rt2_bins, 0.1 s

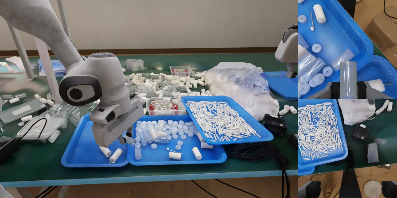R 324 -391 302, -3 0 -100, 0 -100 0, 78. L 272 128 73, -8 -18 -98, -88 48 -2, 21. Camera -168 14 498, 85 7 -52, 8 -100 0

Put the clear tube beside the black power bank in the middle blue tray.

0 128 128 128 128 128 128 0 128 117 128 128 128 125 194
